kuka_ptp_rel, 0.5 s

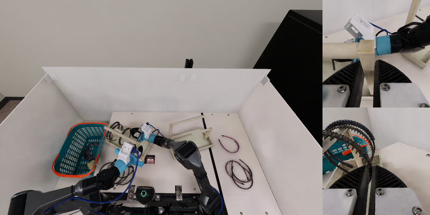R joints 37 130 -73 -37 -47 33, 406 164 91, 42 89 -18, 87 -45 -18, 4. L joints -66 57 -31 66 36 -83, 242 89 198, 77 -39 -50, -45 -89 -1, 15. Camera -61 -38 923, 64 0 -77, 1 -100 1

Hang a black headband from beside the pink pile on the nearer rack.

R: PTP_REL {A1 1.87, A2 4.39, A3 -9.80, A4 -1.08, A5 5.02, A6 3.46}
R: GRIP(0.0)
L: GRIP(0.0)
